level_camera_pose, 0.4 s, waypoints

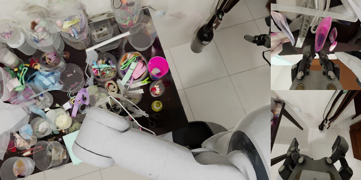R 553 827 454, -29 59 75, 93 -2 37, 121. L -32 1014 -1, 0 100 0, 98 0 20, 0. Camera 1029, 0 98 21, 100 0 0
R638707363471559575593498537121 L492754250500600500598500520000

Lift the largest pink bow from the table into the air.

L492748249500600500598500520042
